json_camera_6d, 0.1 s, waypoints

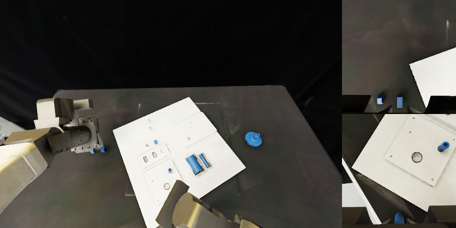R 67 306 415, -35 33 88, 51 -71 48, 26. L -261 109 510, -7 3 100, 99 -13 7, 26. Camera 553, -1 -56 -83
{"right": {"position": [0.067, 0.306, 0.415], "rotation": [-0.783, -0.616, -0.081, 0.513, -0.714, 0.476], "gripper": 0.026}, "left": {"position": [-0.261, 0.109, 0.510], "rotation": [-0.130, -0.991, 0.025, 0.989, -0.128, 0.071], "gripper": 0.026}}

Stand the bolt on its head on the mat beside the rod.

{"right": {"position": [0.071, 0.304, 0.410], "rotation": [-0.779, -0.622, -0.083, 0.518, -0.712, 0.473], "gripper": 0.028}, "left": {"position": [-0.258, 0.108, 0.509], "rotation": [-0.117, -0.993, 0.017, 0.991, -0.116, 0.061], "gripper": 0.030}}
